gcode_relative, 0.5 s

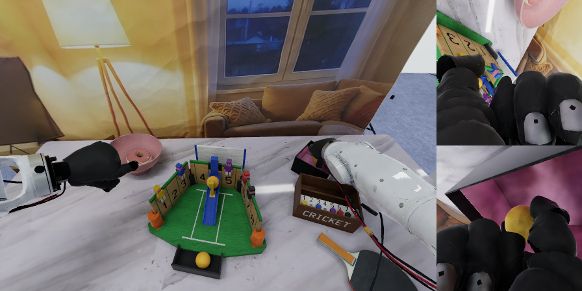R 664 -383 60, 10 -22 -97, -92 34 -18, 35, tips -59 -107 192, -48 -153 203, -50 -116 104, -25 -109 113, -14 -106 107. L 474 238 227, 30 -18 -94, 72 -60 35, 30, tips -23 119 209, -9 146 209, -23 116 122, -2 109 119, 11 106 111. Camera 164 -9 619, 72 1 -69, 0 -100 -2

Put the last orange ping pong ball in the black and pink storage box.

T1 G91 G1 X-0.3 Y-0.1 Z-14.7 A0.0 B0.0 C0.0 S0.0
T2 G91 G1 X0.0 Y0.0 Z0.0 A0.0 B0.0 C0.0 S31.6
